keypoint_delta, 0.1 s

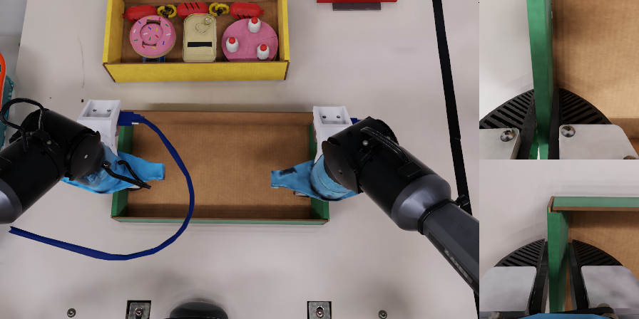R 122 664 134, -1 100 4, -100 -1 0, 17. L -194 664 145, 0 100 5, 100 0 -1, 10. Camera 834, -1 96 27, 100 1 0

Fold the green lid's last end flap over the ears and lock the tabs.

R505497505485500504519500504 L500500501488500499508500499
